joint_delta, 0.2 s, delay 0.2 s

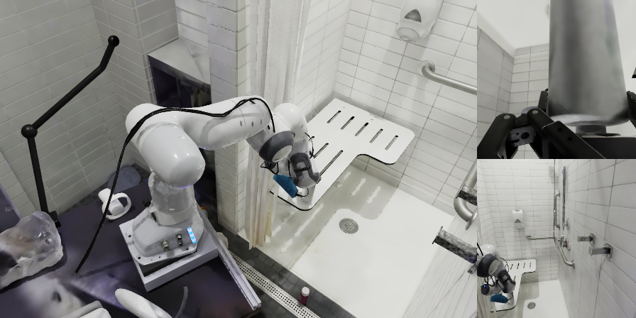R joints 5 97 13 -56 -158 155 149, 697 188 155, 75 4 -66, -5 100 0, 74. Camera -172 -637 1370, 36 62 -70, 86 -50 0

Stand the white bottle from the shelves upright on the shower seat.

R500500500500494501503510
